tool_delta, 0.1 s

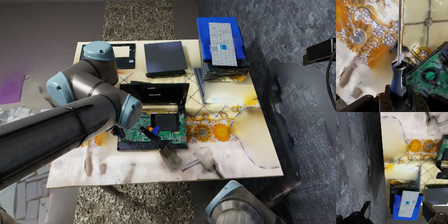R 351 333 319, 0 88 48, -100 2 -5, 87. L -173 694 312, 0 96 -30, 67 22 71, 32. Camera 753, 2 87 49, 100 -2 0

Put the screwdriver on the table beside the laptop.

R500500500500500500501 L514482514503493536469
